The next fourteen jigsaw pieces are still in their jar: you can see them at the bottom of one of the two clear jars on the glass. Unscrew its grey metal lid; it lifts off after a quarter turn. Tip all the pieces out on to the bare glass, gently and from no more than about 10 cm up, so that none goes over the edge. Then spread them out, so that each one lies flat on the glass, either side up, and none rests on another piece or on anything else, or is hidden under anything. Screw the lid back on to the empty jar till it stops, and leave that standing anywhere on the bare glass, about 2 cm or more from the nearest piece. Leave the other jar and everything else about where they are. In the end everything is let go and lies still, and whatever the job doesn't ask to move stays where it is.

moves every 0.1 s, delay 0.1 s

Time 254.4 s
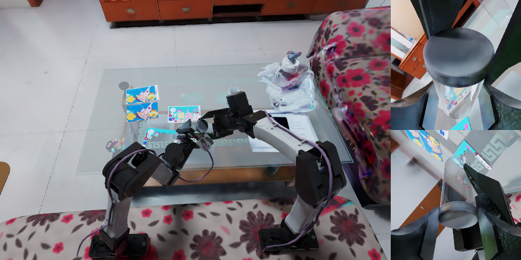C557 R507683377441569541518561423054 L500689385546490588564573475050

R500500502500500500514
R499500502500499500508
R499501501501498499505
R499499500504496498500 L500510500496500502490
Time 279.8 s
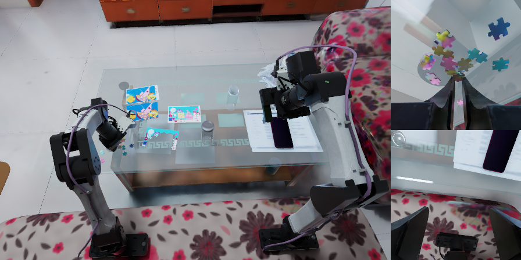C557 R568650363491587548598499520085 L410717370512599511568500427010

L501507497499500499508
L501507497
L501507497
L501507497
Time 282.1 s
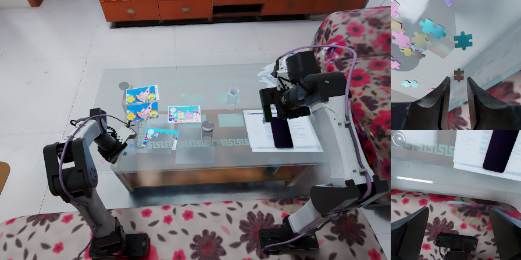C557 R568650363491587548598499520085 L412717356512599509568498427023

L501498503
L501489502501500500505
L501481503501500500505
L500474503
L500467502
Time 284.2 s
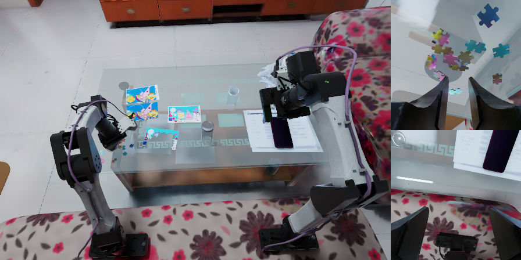C557 R568650363491587548598499520085 L409714371513599506549499413028

L503498500
hold
hold
hold
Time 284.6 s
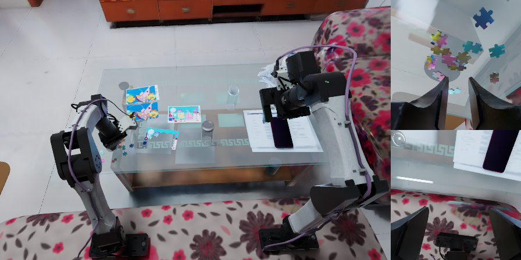C557 R568650363491587548598499520085 L410714371514599506549498413028

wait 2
L502505501
L504509502
L504514502
L502518502
L500520502
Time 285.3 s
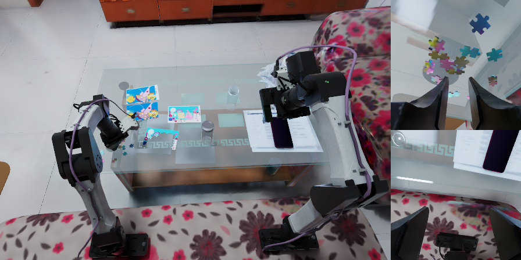C557 R568650363491587548598499520085 L411715372515599505547497412028

L499521500
L499517500
L499513501
L499512500501498500495
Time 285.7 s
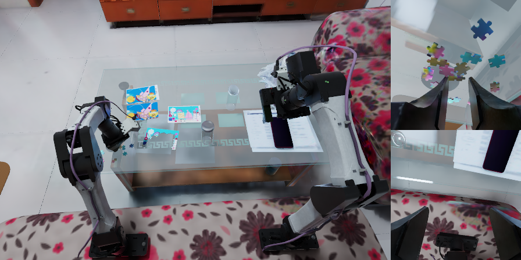C557 R568650363491587548598499520085 L411717371515599505547497412028

L499511500501498500495
L499509499501498500495
L499507499501498500495
L499507498501498500495
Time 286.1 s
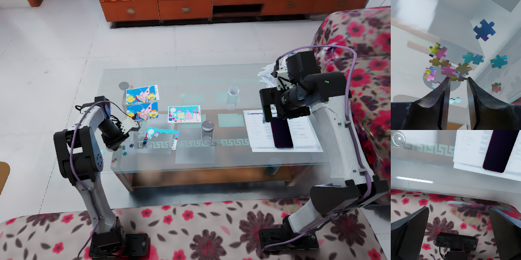C557 R568650363491587548598499520085 L411717372515599506547498412021

L499507498500498500495
L499507498500499500495
L499507498500499500495
L499507498500498500495
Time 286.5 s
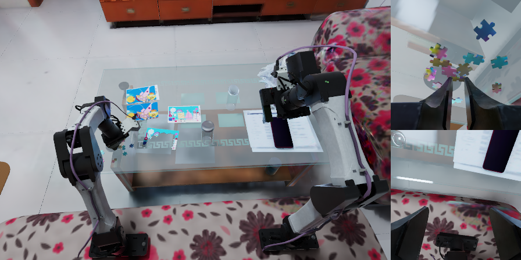C557 R568650363491587548598499520085 L411717372515599506547498412016

L499507498500498500495
L499507498500498500495
L499507498500499500508
L500507497
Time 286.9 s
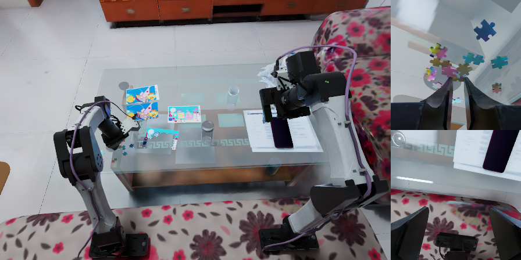C557 R568650363491587548598499520085 L411717372515599506547498412015

L500507497
L500507497
L500507497
L500507497
L500500497
L500494497
L499483497
L499471497
L494468488500496500500
L488466481501494500500
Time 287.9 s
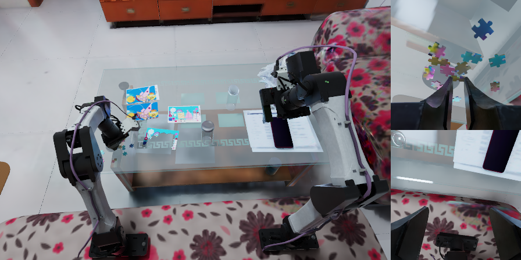C557 R568650363491587548598499520085 L411716372515599505547497412015

L487474477502493500500
L486481475502493500500
L491492482502495500500
L495501492502497501500
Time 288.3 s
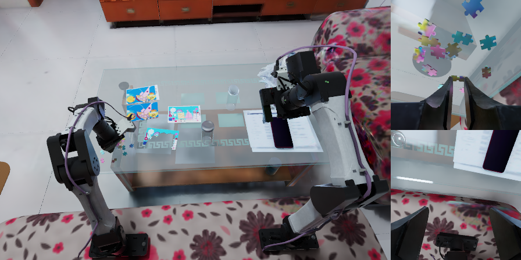C557 R568650363491587548598499520085 L408714365516599503552495415015

L496503501504498501500
L495502506505498502500
L495500506505498502500
L496499505505498502500
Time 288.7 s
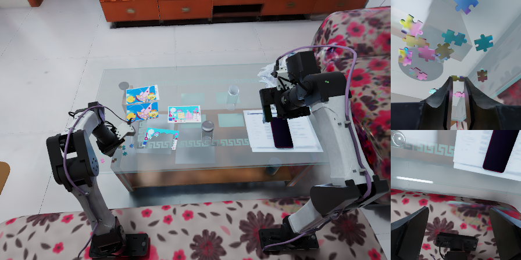C557 R568650363491587548598499520085 L408717364516599504552495415015

L495498504504498501514
L495498503503498501509
L495498503503499501505
L495498504503499502500
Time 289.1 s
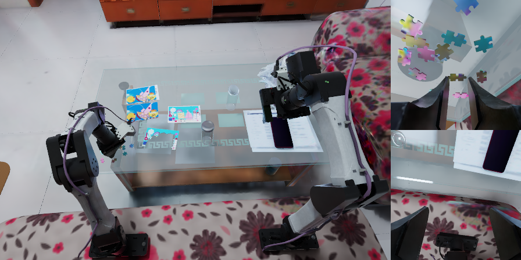C557 R568650363491587548598499520085 L409717364516599504553495415025

L495498504503499502500
L495498504503499502500
L496498504503499502500
L496489504503500501505
L496481504503500501505
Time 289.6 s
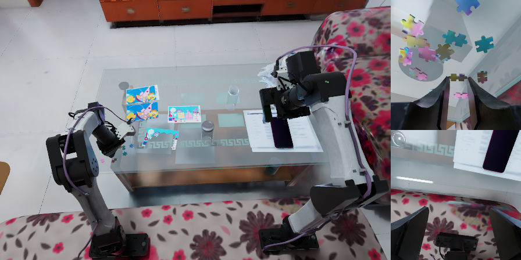C557 R568650363491587548598499520085 L409717364516599505553496415025

L496474503
L497467502
L501469509502502501500
L506474512501505501500
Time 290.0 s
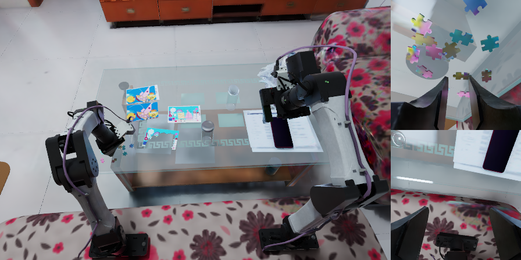C557 R568650363491587548598499520085 L408715366515599508554499416028

L512484517499508500500
L516495520497510500500
L516504513495509499500
L512509502494507499500
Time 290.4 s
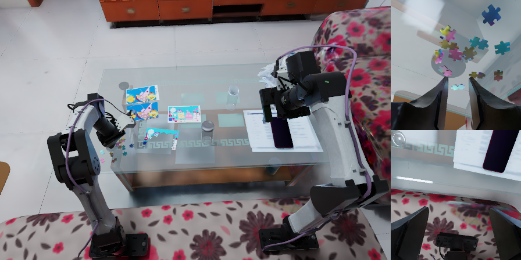C557 R568650363491587548598499520085 L410713374514598511549503413028

L507503494495504499500
L504498494496503499500
L504498494496502499500
L504498494496502499500
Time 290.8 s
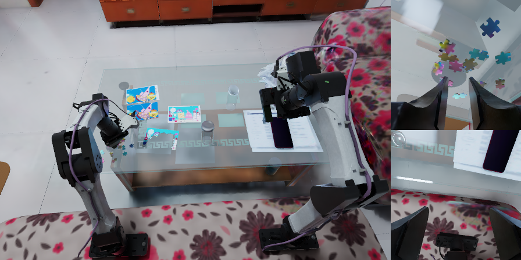C557 R568650363491587548598499520085 L411714374515598510547502412028

L504498494496502499500
L504498494496502499500
L504498495496502499500
L503498496497502500500
L503498499
L502498500
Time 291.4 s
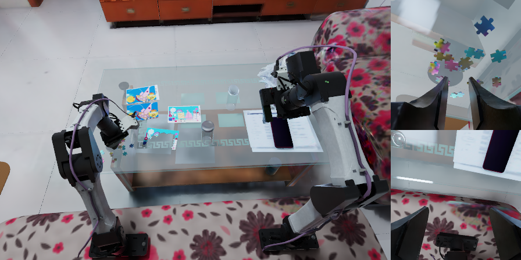C557 R568650363491587548598499520085 L411714373515599506546499411028

hold
hold
hold
hold
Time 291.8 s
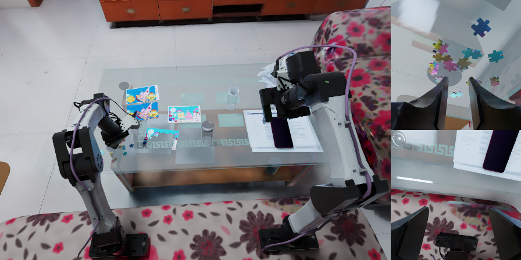C557 R568650363491587548598499520085 L412714373515599506545498411028

hold
L498505500
L497509499
L497514499
L497519499
L497522499
L497522500
L497516501
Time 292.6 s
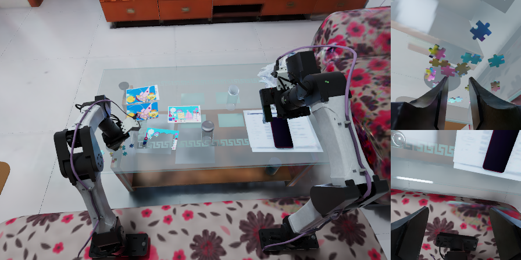C557 R568650363491587548598499520085 L412717372516599504545497411028

L497513502
L497512501501499500495
L497511501501499500495
L497509501501499500495
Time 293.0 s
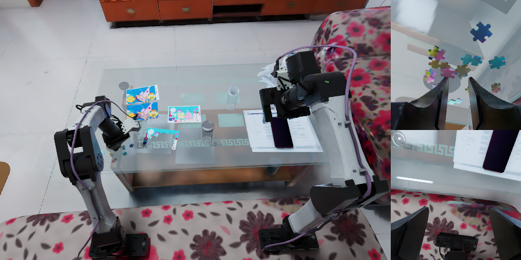C557 R568650363491587548598499520085 L412717373515599505545498411024

L497507500501499500495
L498507500501499500495
L498507499501499500495
L498507499500499500495
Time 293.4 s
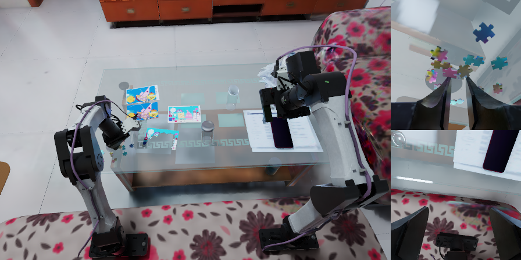C557 R568650363491587548598499520085 L412717373515599505545498411019

L498507499500499500495
L498507499500499500495
L498507499500499500495
L498507498500499500495
